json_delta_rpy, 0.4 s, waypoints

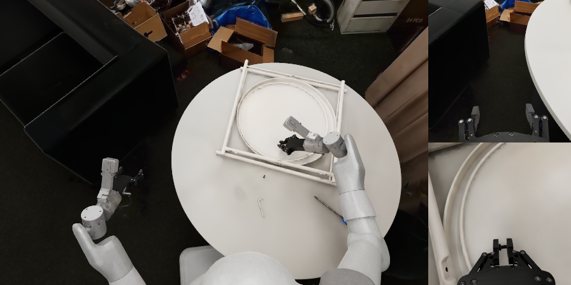R 541 -287 41, 40 50 -77, 79 -62 0, 12. L 457 326 136, 77 -23 -59, -26 -97 4, 71. Camera 128 49 1113, 39 -4 -92, -11 -99 0

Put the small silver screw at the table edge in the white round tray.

{"right": {"position": {"x": 11.3, "y": -5.6, "z": -9.1}, "rotation": {"roll": 0.2, "pitch": -0.3, "yaw": 0.0}, "grip": 0.00}}
